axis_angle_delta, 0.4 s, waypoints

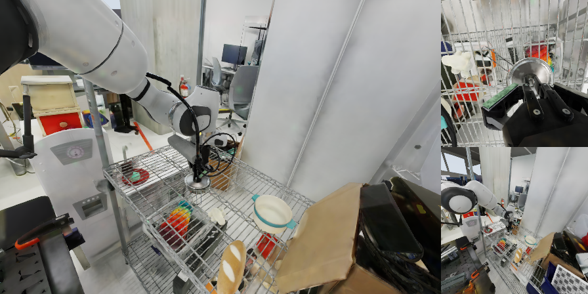R 741 92 52, -2 1 -100, 1 100 1, 17. Camera 374 -325 512, 66 57 -49, 70 -70 12

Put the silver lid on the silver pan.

position: 0.6 -0.4 -0.4; rotation: -0.68 -0.59 0.43 1.4; gripper: 0.0
